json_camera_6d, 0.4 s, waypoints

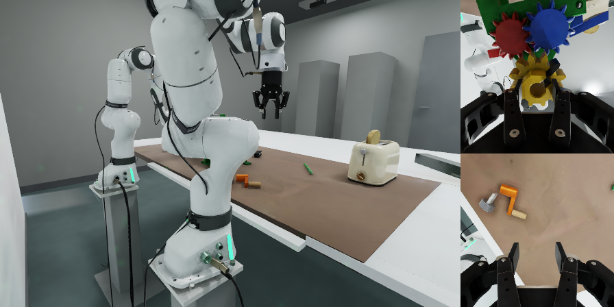R 152 -139 891, 0 98 20, 97 -5 24, 51. L -135 -158 1347, 60 16 -78, 78 -32 54, 43. Camera 327, 0 -98 -22
{"right": {"position": [0.152, -0.139, 0.891], "rotation": [-0.245, -0.198, 0.949, 0.970, -0.051, 0.239], "gripper": 0.051}, "left": {"position": [-0.135, -0.158, 1.347], "rotation": [0.163, 0.935, 0.314, 0.780, -0.317, 0.540], "gripper": 0.043}}

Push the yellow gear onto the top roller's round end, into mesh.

{"right": {"position": [0.152, -0.139, 0.891], "rotation": [-0.245, -0.198, 0.949, 0.970, -0.051, 0.239], "gripper": 0.051}, "left": {"position": [-0.126, -0.155, 1.333], "rotation": [0.151, 0.927, 0.342, 0.778, -0.325, 0.538], "gripper": 0.003}}
